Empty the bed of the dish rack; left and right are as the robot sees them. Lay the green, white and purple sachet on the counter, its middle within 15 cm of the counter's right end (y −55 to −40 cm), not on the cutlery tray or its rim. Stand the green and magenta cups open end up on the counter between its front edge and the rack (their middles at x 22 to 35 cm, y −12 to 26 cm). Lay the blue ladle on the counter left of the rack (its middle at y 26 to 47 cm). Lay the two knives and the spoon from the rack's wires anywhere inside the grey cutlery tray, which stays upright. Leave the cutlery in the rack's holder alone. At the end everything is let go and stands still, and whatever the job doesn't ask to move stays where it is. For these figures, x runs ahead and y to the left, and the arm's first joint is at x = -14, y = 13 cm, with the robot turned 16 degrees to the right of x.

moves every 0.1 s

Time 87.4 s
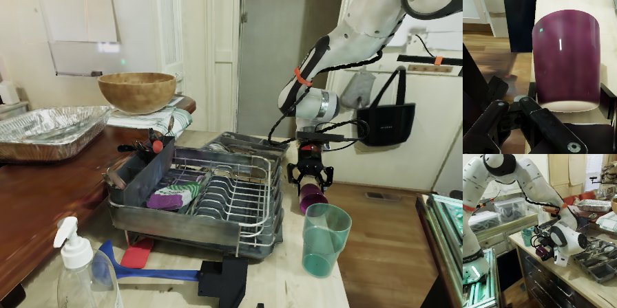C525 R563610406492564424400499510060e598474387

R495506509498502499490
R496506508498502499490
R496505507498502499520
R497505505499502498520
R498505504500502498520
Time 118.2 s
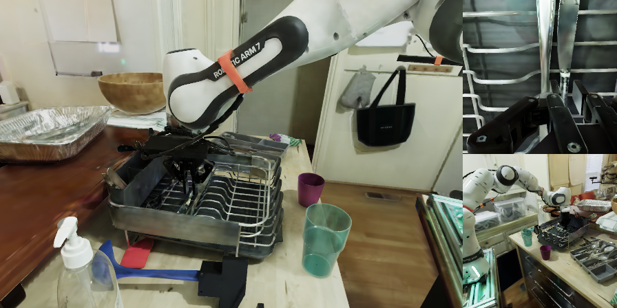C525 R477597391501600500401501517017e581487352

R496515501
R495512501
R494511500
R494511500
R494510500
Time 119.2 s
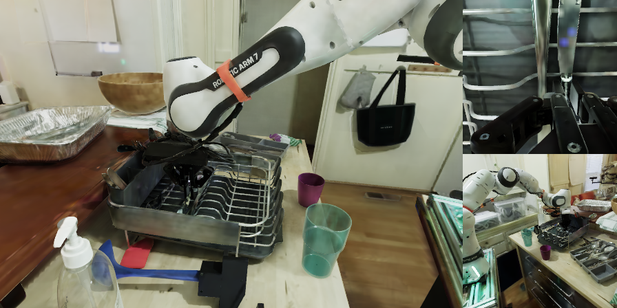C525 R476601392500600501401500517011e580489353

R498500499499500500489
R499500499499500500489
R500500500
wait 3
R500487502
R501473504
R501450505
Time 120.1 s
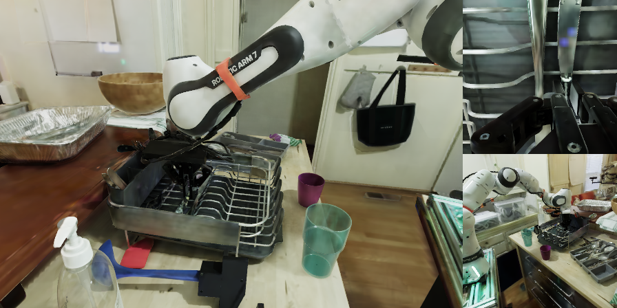C525 R475600392500600500402500517011e580488353

R503430506
R509413508501498500490
R516406510501496499490
R533425530502485498490
R546447549502474498490
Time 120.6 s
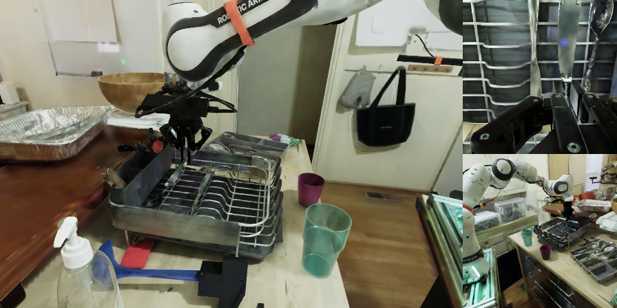C525 R475574398498600500401498511011e585479356

R558471568501466498490
R566485579501461497490
R566491581500459498490
R562492578500458499490
R554496575500458501490
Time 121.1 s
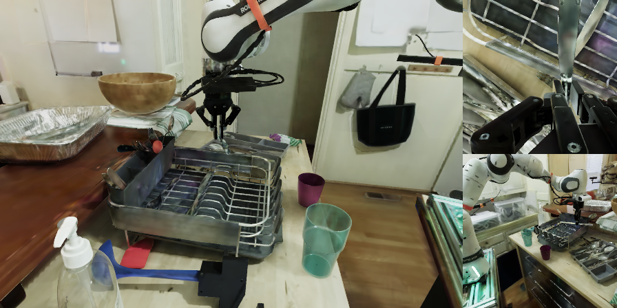C525 R495572431501600499406501467011e591473368

R548500575501459501490
R541507576502460501490
R536513579502461501490
R529520583502462500490
R523525587503463500490
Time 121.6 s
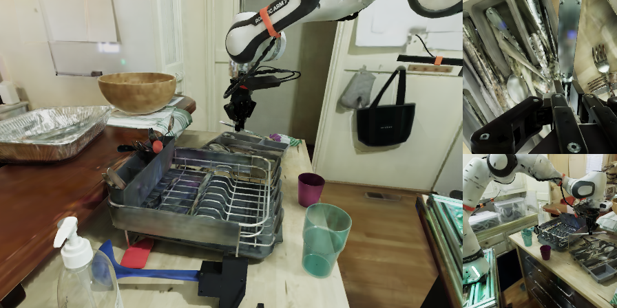C525 R511577461499600497430497429011e595476383

R518531585504466500490
R515534579504468499490
R508542560503475498490
R502547544503482498490
R497553527503488498490
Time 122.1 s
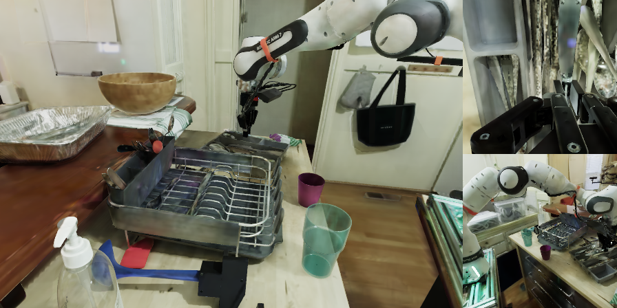C525 R518594485499600497453497412011e594493399

R495555517503492498490
R493543511504494499490
R492530509504495499490
R492512509504495500490
R493499508504496500490
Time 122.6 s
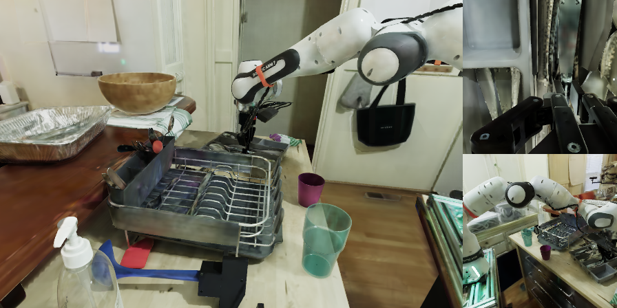C525 R517611486500600497456497410011e593506403

R494493508504496500490
R496493506503496500490
R497493505503496500514
R497493505503496500512
R498494504503497499512
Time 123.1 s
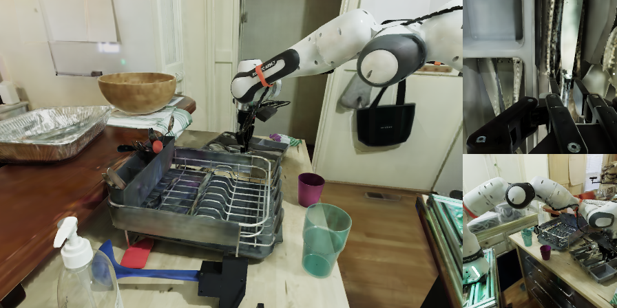C525 R516610487499600498457498410019e593507403

R500496503502498499500
R501498501
hold
hold
hold
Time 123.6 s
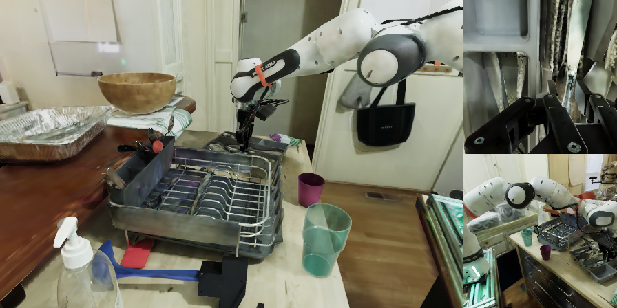C525 R516609488500600500459500409023e593507403

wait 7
R500480497
R499459496500502500500
R494440480500510500500
R492428463499518499500
R490427444498527498500
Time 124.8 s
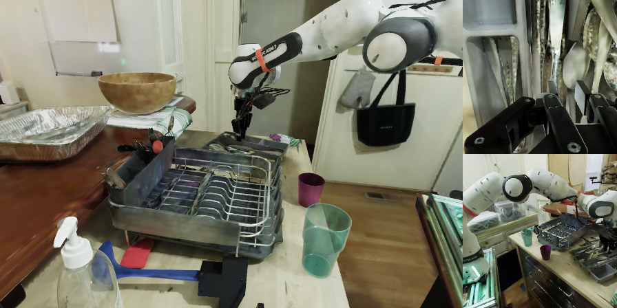C525 R511594485497600502451500413023e593497399

R490430432498532497500
R488441423497534497500
R488452420497535497500
R485468416497536497500
R482480415498536498500
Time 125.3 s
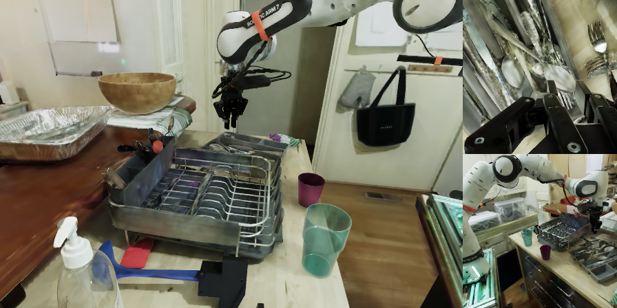C525 R500575458498600501422499438023e591480382

R478491412498536498500
R474497412499536498500
R470500413499536499500
R467501415500536500500
R465501417500536500500
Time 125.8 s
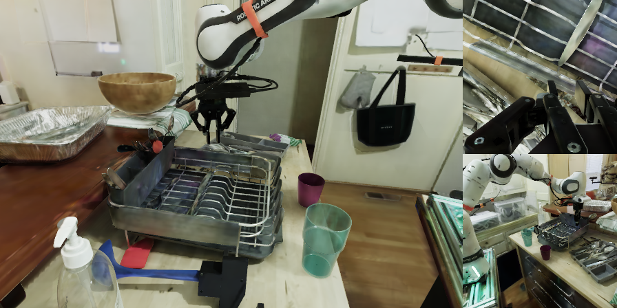C525 R488575422501600501403501474023e589475367

R463500418500536501500
R468507426500532501500
R473515435499528501500
R486531453499520501500
R496543467499514501500
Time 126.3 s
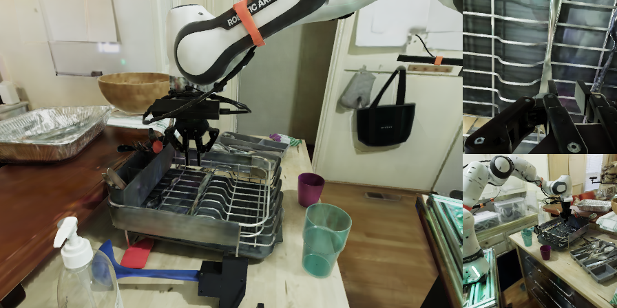C525 R479579394501600501400501504023e587476355

R501545484499509501500
R502541493499507501500
R500525499499506501500
R497512500499505501500
R495503499498505501500
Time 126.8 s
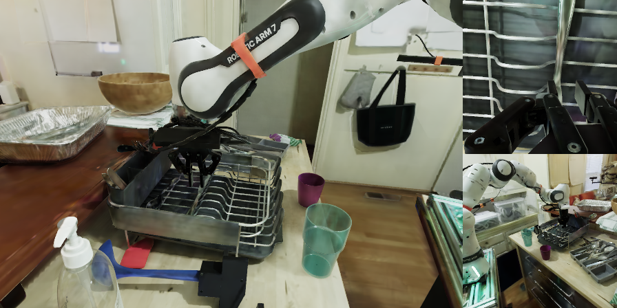C525 R481591391502600502400501508023e585479353

R494499498498504502500
R494499498498504502500
R494499498498504501500
R495499499499503501500
R496499500
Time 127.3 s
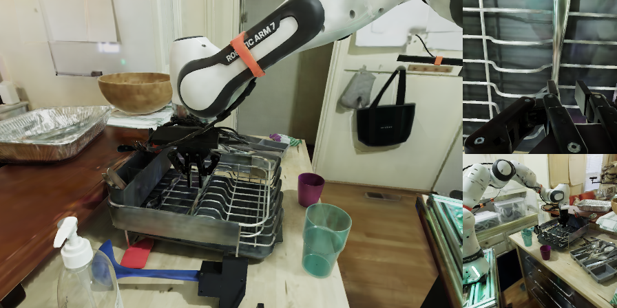C525 R480591391500600500401500511023e584480353

R497500501
R498500501
R498501500
hold
hold
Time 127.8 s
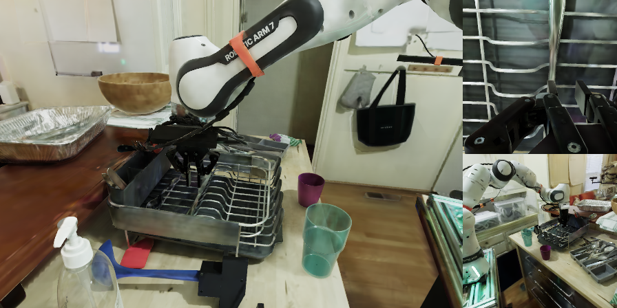C525 R479591391500600501401500511023e584480352

hold
hold
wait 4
R502499500
hold
hold
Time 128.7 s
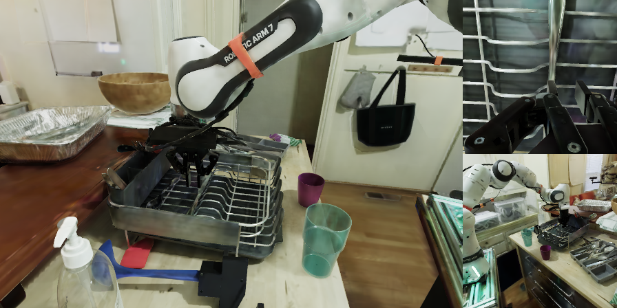C525 R479591391500600501401500511023e584481352

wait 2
R502505499
R504510499
R506515499
R508519499
R506521499
R503520499
R500520499
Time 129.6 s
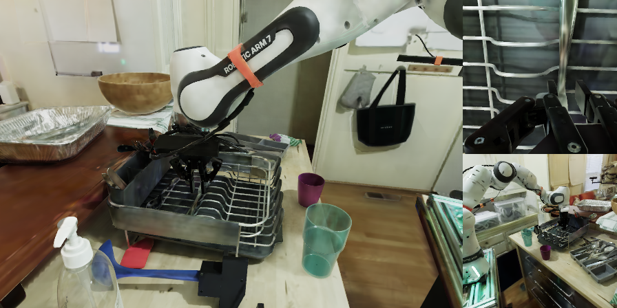C525 R482596391503600501401502512023e583482352

R499519498
R498515498
R498510499500499503500
R498506499499499503500
R498504499499499503500
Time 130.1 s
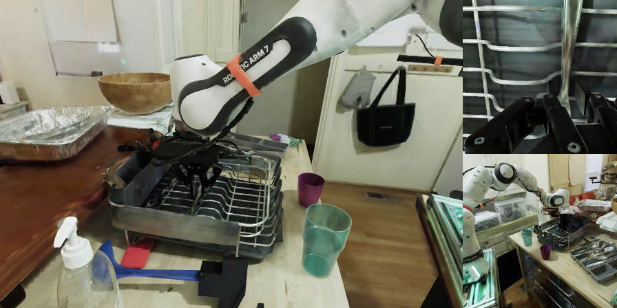C525 R482600391503600501401502513023e582484352

R498504499500498503500
R498504500500498502500
R499504500500498502477
R500502500499498501477
R501501501499499501480
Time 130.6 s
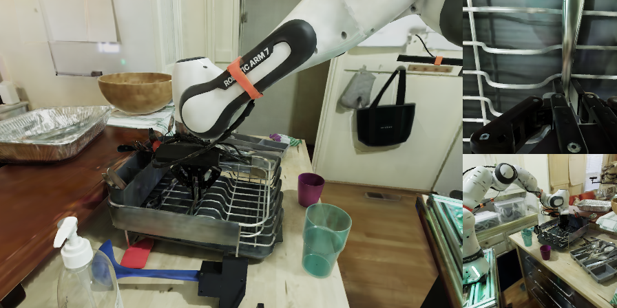C525 R481601391501600501401501512011e582484352

R501499501499499500490
R501499500500500500490
R501499500500500500490
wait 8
R500487494
R499474489
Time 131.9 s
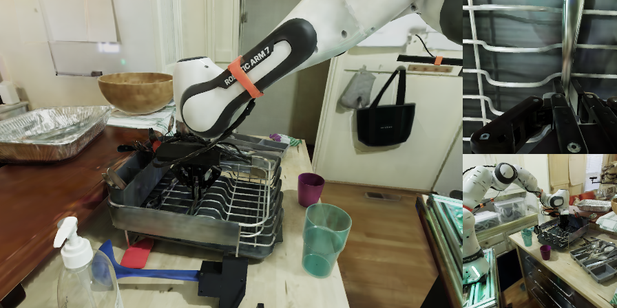C525 R481600391500600500401500511010e583482352

R498452483
R500434478
R507420486501499498490
R514414497502499497490
R526433529502490497490
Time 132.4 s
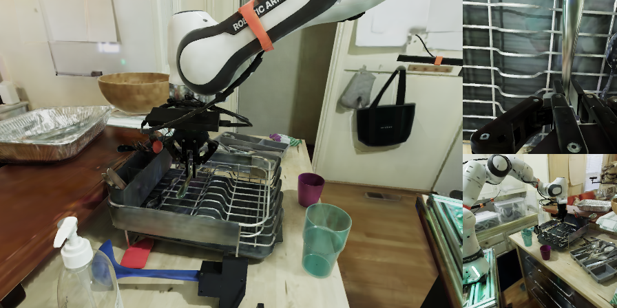C525 R479577386497600499400497507010e589473352

R536456556502482497490
R543479579502474497490
R547492592502469496490
R546497595502466497490
R543497592502465498490
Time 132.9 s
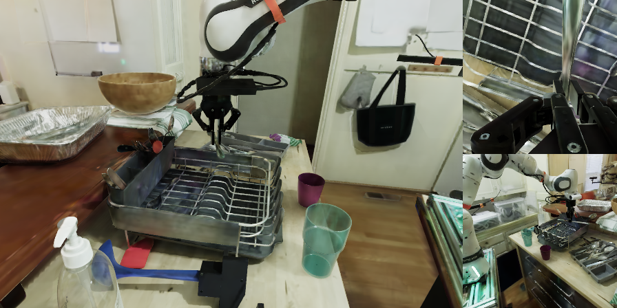C525 R494570416499600499404499474010e595466362

R540500588502465498490
R537502587502464499490
R535509586502465499490
R533515588502465499490
R531523591503465499490
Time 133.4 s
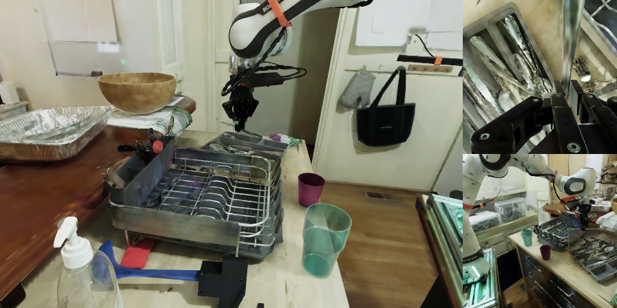C525 R511572448499600497424497435010e599467377

R528530594503465499490
R524536591503467499490
R521541588503470498490
R511549570504477498490
R503557554504483498490
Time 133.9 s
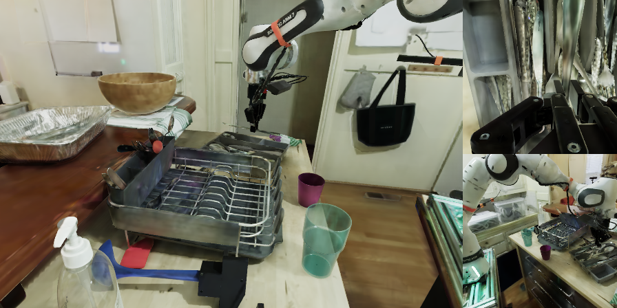C525 R524585477499600497452497412010e599478393

R495565536503489498490
R490569524503494498490
R489558518503497499490
R489544515503498499490
R489525513503498500490
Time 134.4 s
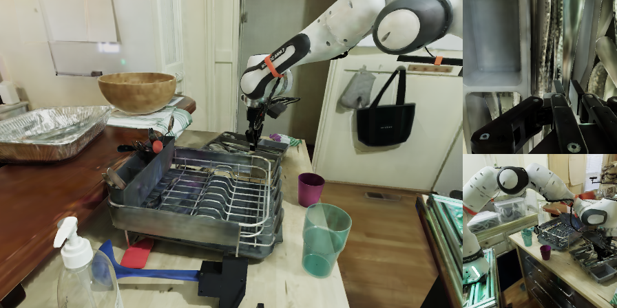C525 R525606482500600498458498409010e595491399

R490510512
R491503511
R492501510
R493502509501500500514
R494503508501500500512
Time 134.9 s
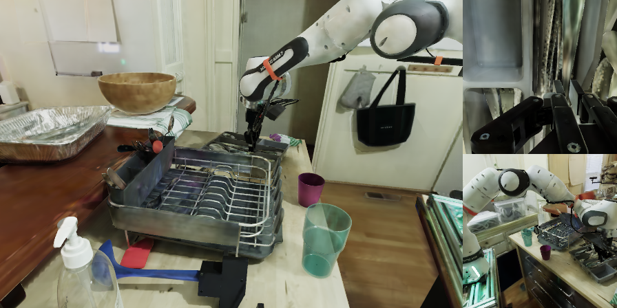C525 R524607483500600499459499409010e595493400

R495504507501500499512
R497504505
R498503502
hold
R502499500
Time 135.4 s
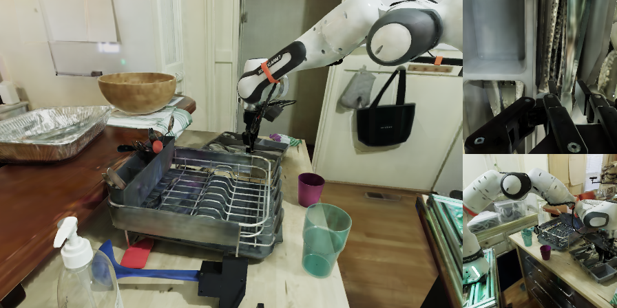C525 R522608485499600500459500409023e594496401

R503497500
R503497500
R503498500
R502499499
R502499499
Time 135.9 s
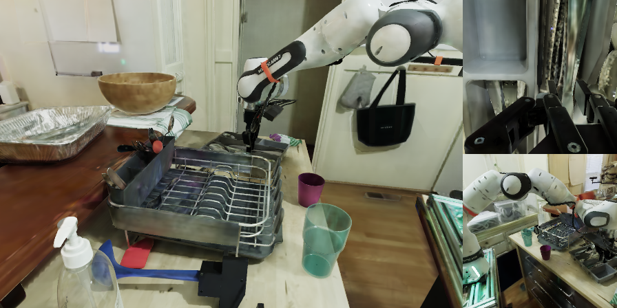C525 R522608485500600500459500409023e594496401

R501499499
R501499499
R501499498
R501499498
R501499498
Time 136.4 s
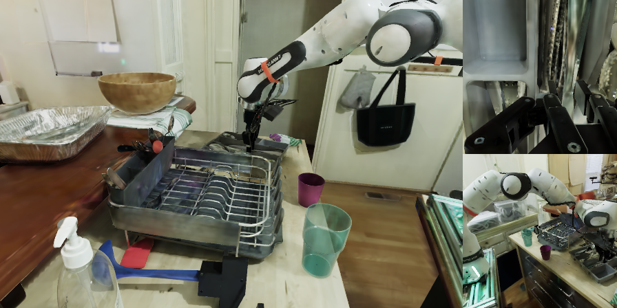C525 R522608485500600500458500409023e594496401

R501499498
R501499499
R502499499
R502500499
R502500499
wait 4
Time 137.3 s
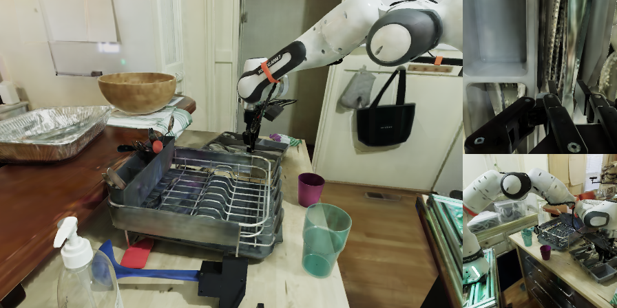C525 R522608485501600500458500409023e594496401

hold
hold
hold
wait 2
R498479498500501501500
R497457497
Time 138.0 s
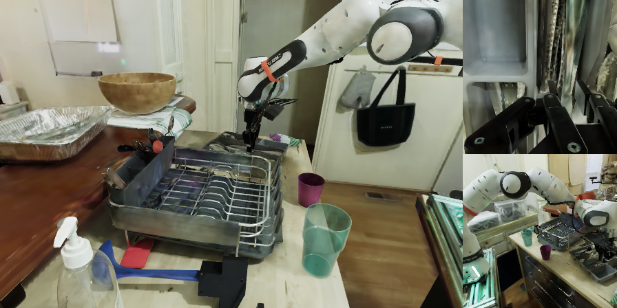C525 R522606485500600500458500409023e594494400

R492439479498511505500
R488429461496521508500
R484429441493529511500
R480433428491534514500
R475446421491536515495
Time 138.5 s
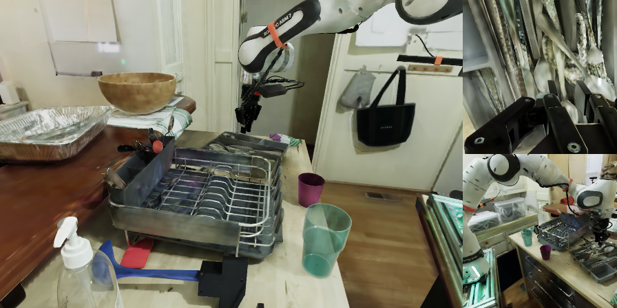C525 R514581471489599498436491424022e598476390

R471458419492537516495
R465475416492537516500
R461487414492537516500
R456496413492537515500
R453501414493537515500
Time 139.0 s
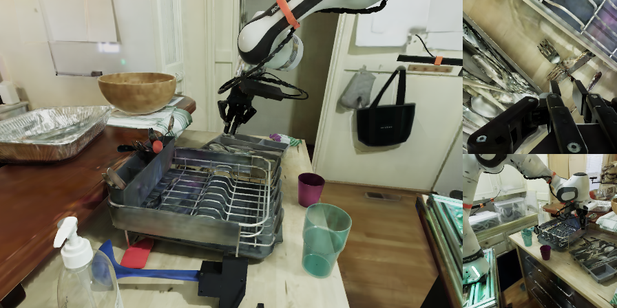C525 R501573442472596498414474456017e603462375

R449502415493537515500
R448502417493537516500
R447502420492537516500
R447502423492536515500
R449512437493530513500
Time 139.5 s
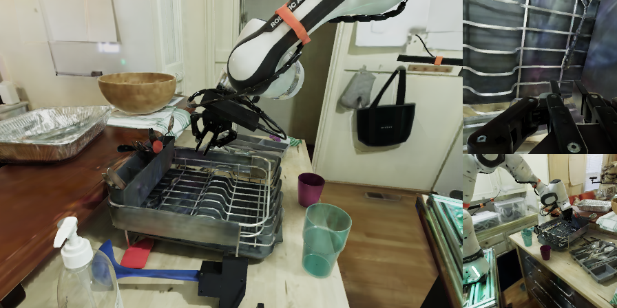C525 R480574404455589506411455502017e599462358

R451522452495525510500
R454539475498517507500
R454550491499511505500
R457549505500507503500
R459544511500505503500
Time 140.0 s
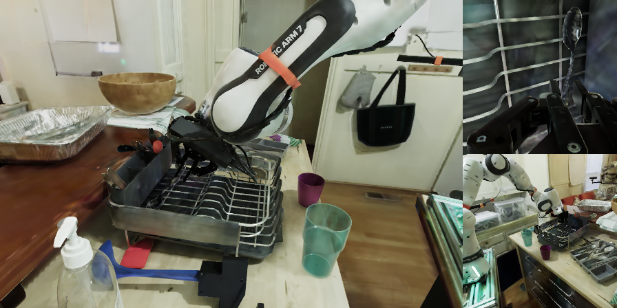C525 R470587391453587511414451517017e591471350

R466529511500504503500
R472516509499503504500
R478507507499503504500
R482503506498502504500
R484502505498502503500
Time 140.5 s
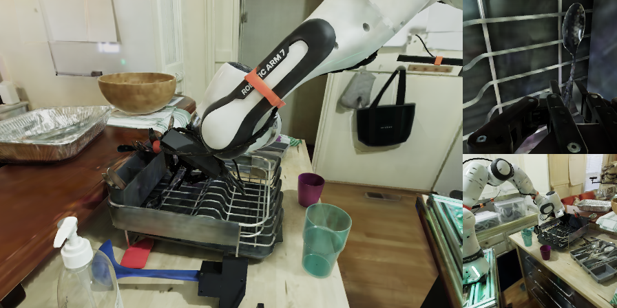C525 R466591392452587513415450518017e586477350

R486503505498502503500
R487504504
R490503502
R493502500
R496500499
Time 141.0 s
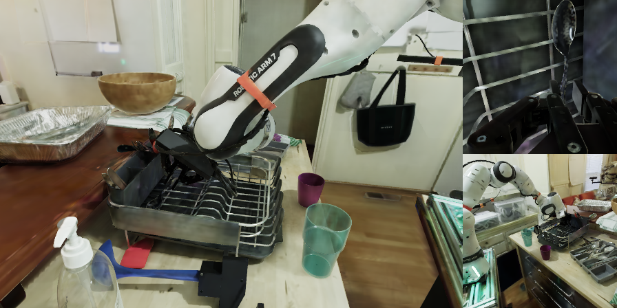C525 R463593393451586512417449521017e584480351

R499498499
R501498500
R502498500
R503498500
R503498500
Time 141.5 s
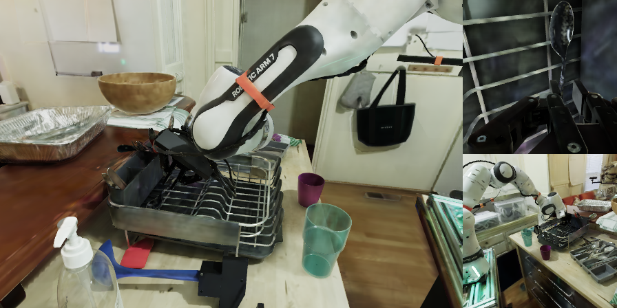C525 R462593393450586512417449520017e584480351

R503499500
R503499500
R503499499
R503499499
R503499499
R503499499
R503499499
R503499499
R502498499
R502498499
hold
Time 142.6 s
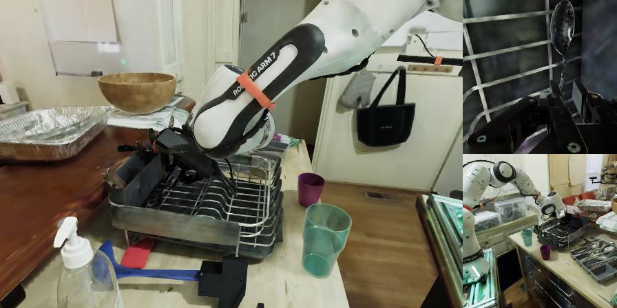C525 R462592393450586512417449520017e584480351

hold
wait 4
R497502500
R495503501500499500500
R492507502
R489512503
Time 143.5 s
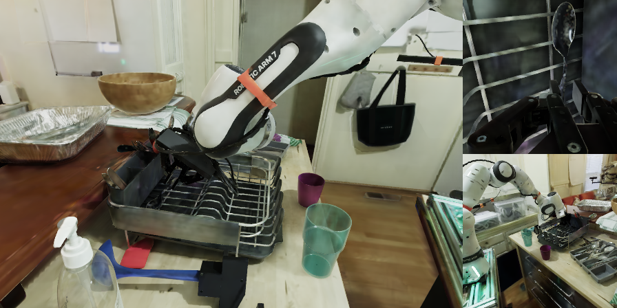C525 R463592393450586512416449520017e584480351

R487516504
R484520506
R484519506
R484516506
R485512506
